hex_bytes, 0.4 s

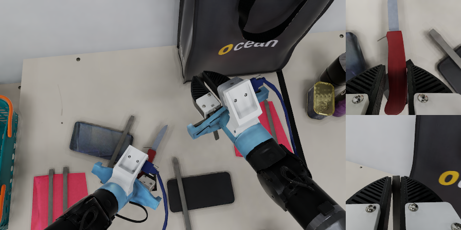R 57 498 248, -47 28 84, 87 -1 49, 11. L -82 688 90, 26 85 45, 87 -1 -49, 26. Camera 733, -1 94 33, 100 1 0

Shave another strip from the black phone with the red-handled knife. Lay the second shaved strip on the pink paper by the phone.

5C2AB07D664B44B8F5EED6B28D774FA5E80645CFFF
